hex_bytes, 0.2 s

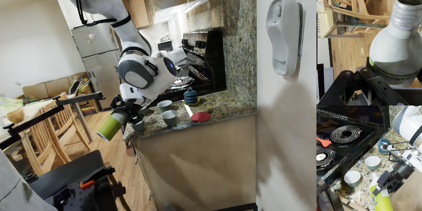R -243 288 643, -76 55 35, 56 82 -9, 64. Camera 393, -9 38 92, 97 23 0

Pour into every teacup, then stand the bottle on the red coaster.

8AA8057B56F29615B7BA0
